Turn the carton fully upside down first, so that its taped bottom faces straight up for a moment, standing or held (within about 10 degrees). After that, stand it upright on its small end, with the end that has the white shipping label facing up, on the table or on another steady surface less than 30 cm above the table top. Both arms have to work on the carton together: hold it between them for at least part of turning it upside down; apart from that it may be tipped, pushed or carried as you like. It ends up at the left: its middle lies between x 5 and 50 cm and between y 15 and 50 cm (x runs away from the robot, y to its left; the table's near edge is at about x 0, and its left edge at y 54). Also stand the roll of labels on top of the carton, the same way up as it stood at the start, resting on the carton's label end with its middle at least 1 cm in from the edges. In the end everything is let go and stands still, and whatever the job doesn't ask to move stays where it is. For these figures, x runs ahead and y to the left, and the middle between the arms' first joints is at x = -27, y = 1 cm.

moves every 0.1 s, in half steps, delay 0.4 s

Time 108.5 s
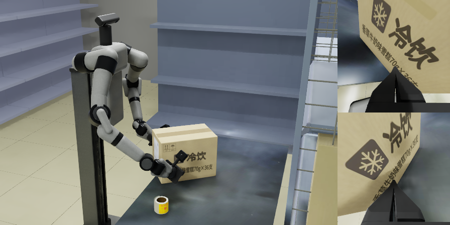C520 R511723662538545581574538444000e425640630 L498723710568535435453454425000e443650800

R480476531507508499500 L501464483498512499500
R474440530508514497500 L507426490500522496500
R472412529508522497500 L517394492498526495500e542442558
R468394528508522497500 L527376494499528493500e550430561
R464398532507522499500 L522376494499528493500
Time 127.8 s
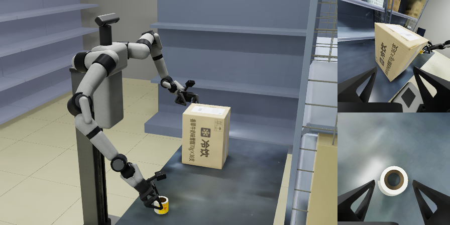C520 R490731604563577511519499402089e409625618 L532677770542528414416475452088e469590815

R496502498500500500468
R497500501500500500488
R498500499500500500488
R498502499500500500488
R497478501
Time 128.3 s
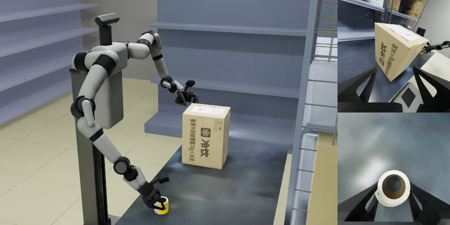C520 R493734604563577512519499402057e411628620 L532677770542528414416475452088e469590815

R497456501
R499424497
R506402492
R511398496
R507410499
R502452501
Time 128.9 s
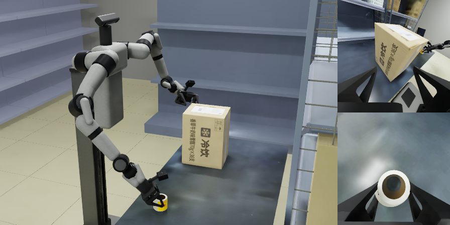C520 R491730606563577513520501402057e409624618 L532677770542528414416475452088e469590815

R499482497
R499498497
hold
hold
hold
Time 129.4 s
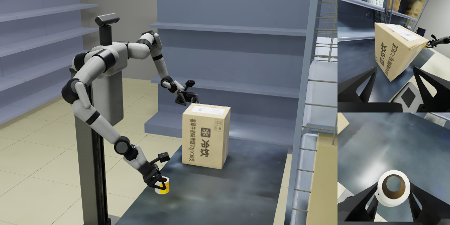C520 R494711607564576513520499402057e406609614 L532677770542528414416475452088e469590815

hold
hold
hold
R503474508500494500490
R507450518500488500490
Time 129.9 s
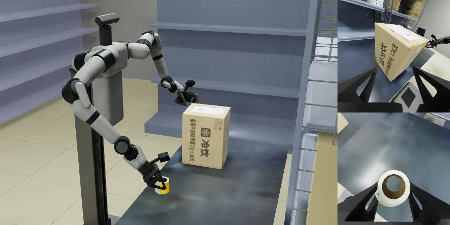C520 R494711607564576512520499402057e406608614 L532677770542528414416475452088e469590815

R518416534500484500490
R528398545501484498490
R534394558501482498490
R531404564500482500490
R532412571500484500490
R534414576501484498490
R537418580501484498490
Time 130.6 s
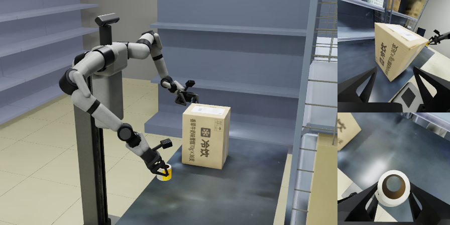C520 R496696615561577518529499404057e405598613 L532677770542528414416475452088e469590815

R540422579499484497490
R545428583499484497490
R549430593502482496490
R544440585502484496490
R541448570500488496490
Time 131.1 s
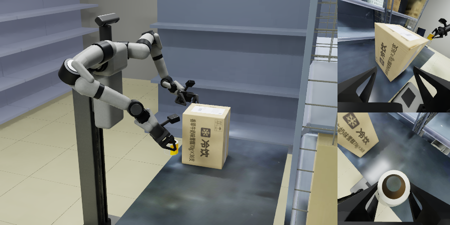C520 R504676632558578526541500409057e405589613 L532677770542528414416475452088e469590815

R537456564499490497490
R527468542500492496490
R528468545500490496490
R529470550499490497490
R538462567502488496490
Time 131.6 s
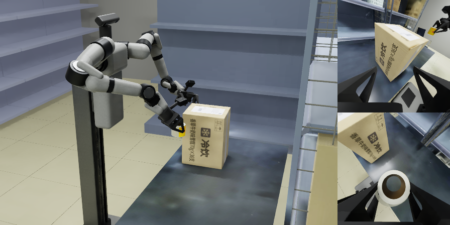C520 R512664651554578532551501414057e412591613 L532677770542528414416475452088e469590815

R528470545502494496490
R527474544500494496490e535500509
R531476549499492497490e545502511
R538470569501488498490
R524476550501492498490
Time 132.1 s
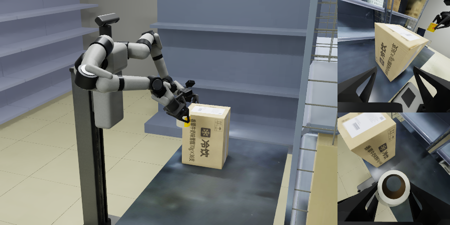C520 R518658665551577538558501419057e420594614 L532677770542528414416475452088e469590815

R524482545499494497490
R529486550498492499490
R536480572501488498490
R523482553503492497490
R523488547501494498490
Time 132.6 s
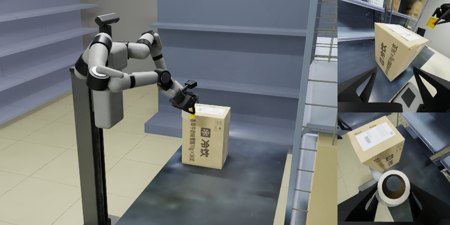C520 R524653676550577540563500422057e430597617 L532677770542528414416475452088e469590815

R528494551500492500490
R535490574501488498490
R522488555501490498490
R522494549501492498490
R528502551498492499490
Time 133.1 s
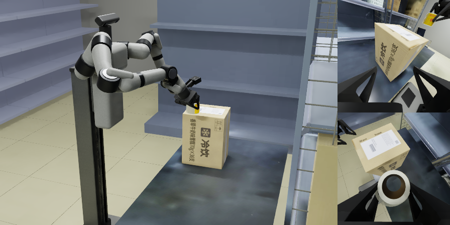C520 R530651688547577543567500426057e440600621 L532677770542528414416475452088e469590815

R532504571500488500490
R518496558503490499490
R519502552501492498490
R525516552500492500490
R531520570500488500490
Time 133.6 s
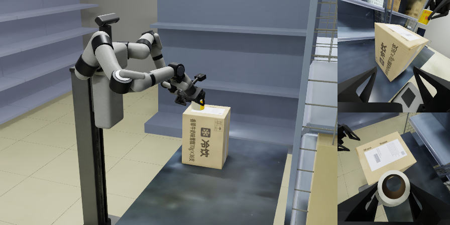C520 R536650701545577546572500431057e451603629 L532677770542528414416475452088e469590815

R515506555503490499490
R514516548503488499490
R520534544501486498490
R513540536500490500490
R503528523503494499490
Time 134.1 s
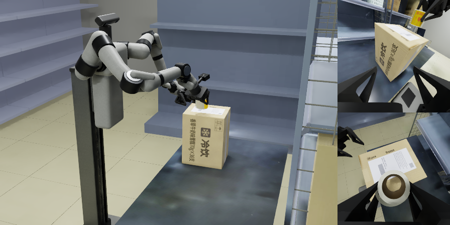C520 R542654714541577548577500436057e460606638 L532677770542528414416475452088e469590815

R502520505
R499520502
R499512502
R501508503
R501506503502498501535
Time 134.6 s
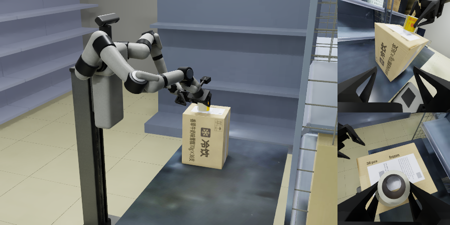C520 R545660721539577551581499441057e464607643 L532677770542528414416475452088e469590815

R499506502502500501535
R499504502500500500527
R498500504500498500507
hold
hold
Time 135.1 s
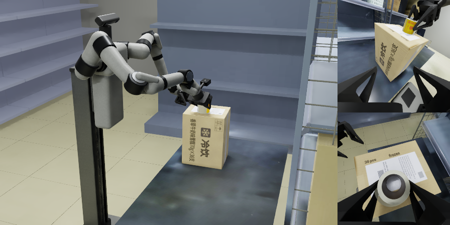C520 R545663721539577551581499441073e463609643 L532677770542528414416475452088e469590815

hold
R491484490
R483466479
R473440458
R468424443
R472418435e460462446
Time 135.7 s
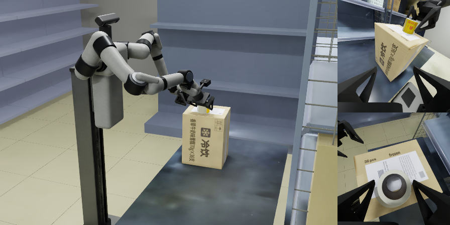C520 R544663721538577552581499441089e463608643 L532677770542528414416475452088e469590815

R470426439e460466452
R481458463
R493486482
R499496497
hold
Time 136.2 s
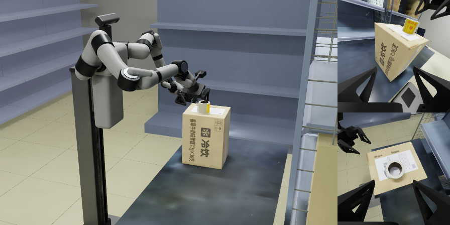C520 R537648712538576552581499442089e457602634 L532677770542528414416475452088e469590815

hold
hold
hold
hold
hold
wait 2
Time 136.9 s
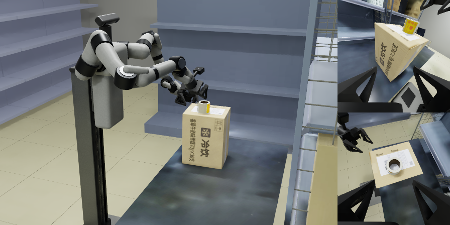C520 R535644709538577552581499442089e454599631 L532677770542528414416475452088e469590815

hold
hold
hold
hold
hold
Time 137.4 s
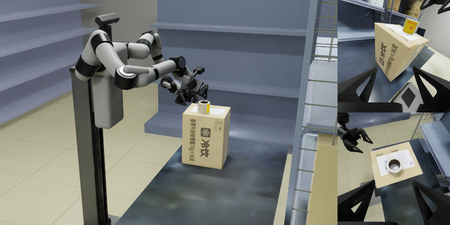C520 R535644709538577552581499442089e454599631 L532677770542528414416475452088e469590815

hold
hold
hold
hold
hold
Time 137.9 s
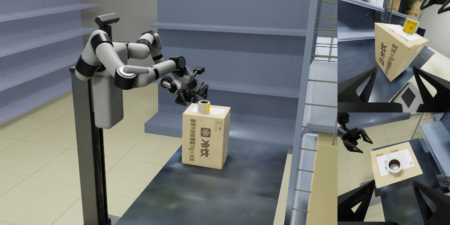C520 R535644709538577552581499442089e454599631 L532677770542528414416475452088e469590815

done
